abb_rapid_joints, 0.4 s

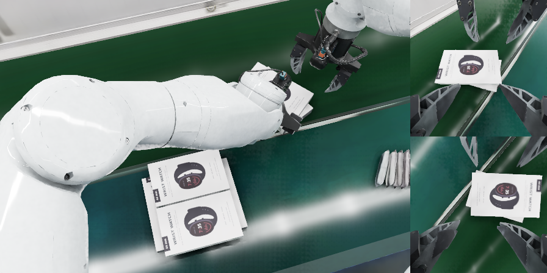R joints -163 57 111 -55 39 -43 53, 489 -351 77, -10 14 -99, 78 62 1, 79. L joints 168 102 -140 -77 -135 15 22, 436 -229 73, 35 -44 -83, -78 -62 0, 78. Camera 96 28 787, 40 -11 -91, -27 -96 0
T_ROB_R: MoveAbsJ [-163.1,57.4,110.5,-54.8,38.7,-42.8,53.1], vmax, fine, tool0;
T_ROB_R: g_MoveTo 78.8;
T_ROB_L: MoveAbsJ [168.3,101.9,-139.9,-76.7,-135.0,14.6,21.7], vmax, fine, tool0;
T_ROB_L: g_MoveTo 78.2;

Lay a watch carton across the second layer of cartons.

T_ROB_R: MoveAbsJ [-167.3,58.1,110.6,-54.7,36.6,-41.2,48.6], vmax, fine, tool0;
T_ROB_L: MoveAbsJ [171.9,106.2,-134.5,-70.6,-135.6,12.6,17.5], vmax, fine, tool0;
T_ROB_L: g_MoveTo 78.8;
